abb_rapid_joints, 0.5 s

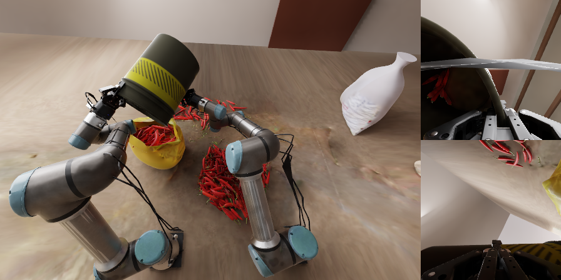R joints 107 -39 64 -205 -53 -25, 779 240 368, 59 81 -1, -73 53 -42, 0. L joints 111 -66 94 -246 -140 58, 576 441 566, 74 -55 40, -32 24 92, 8. Camera -75 68 985, 62 -1 -79, -2 -100 0
T_ROB_R: MoveAbsJ [106.9,-38.8,64.0,-204.8,-53.2,-25.3], vmax, fine, tool0;
T_ROB_R: g_MoveTo 0.0;
T_ROB_L: MoveAbsJ [110.9,-66.4,93.9,-246.3,-140.4,58.5], vmax, fine, tool0;
T_ROB_L: g_MoveTo 8.2;

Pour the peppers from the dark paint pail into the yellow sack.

T_ROB_R: MoveAbsJ [107.3,-40.5,63.9,-203.0,-53.4,-28.4], vmax, fine, tool0;
T_ROB_L: MoveAbsJ [112.0,-65.5,93.3,-251.0,-139.8,54.6], vmax, fine, tool0;
T_ROB_L: g_MoveTo 0.1;
